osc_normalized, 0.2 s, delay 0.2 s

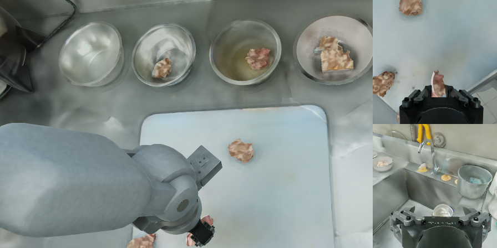R 309 -591 240, 72 38 -57, 48 -88 2, 102. L 214 252 75, -12 8 -99, -61 -79 1, 28. Camera 153 11 873, 31 33 -89, 10 -95 -31

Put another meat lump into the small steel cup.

[0.000, 0.000, 0.000, 0.000, 0.000, 0.000, -1.00, -0.013, 0.000, -0.005, 0.001, 0.005, 0.000, 1.00]
